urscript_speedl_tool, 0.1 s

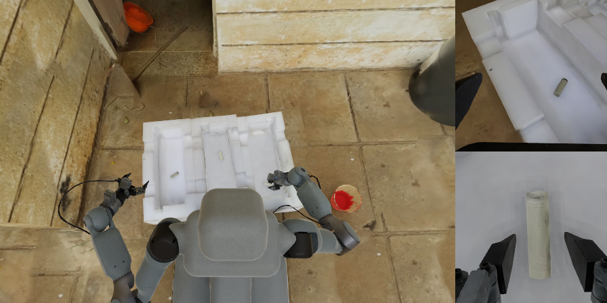R 255 1488 347, -33 94 8, 25 0 97, 46. L -451 1196 317, 28 59 76, 93 4 -38, 101. Camera 1568, 0 93 36, 100 0 0

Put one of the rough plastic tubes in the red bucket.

speedl(in_tool([-0.001, 0.003, 0.015, 0.00, 0.00, 0.00]), a=5) # right
rq_move(139) # right
speedl(in_tool([0.000, 0.000, 0.000, 0.00, 0.00, 0.00]), a=5) # left
rq_move(0) # left
